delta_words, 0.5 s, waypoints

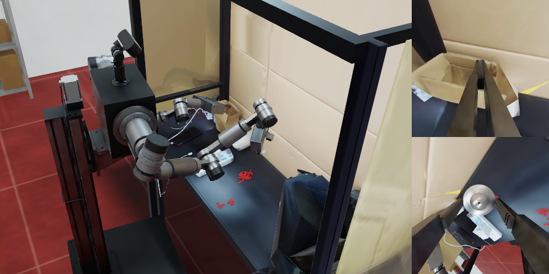R 230 1080 1506, 11 90 41, -28 42 -86, 54. L 112 1101 1879, 76 38 53, 61 -11 -79, 0. Camera 1272, 0 56 83, 100 0 0

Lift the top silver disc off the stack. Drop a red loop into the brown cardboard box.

R left 37 up 61 away 59 tipaway 16 ccw 7 tipleft 1 close 5 L up 8 near 1 tipnear 1 open 28
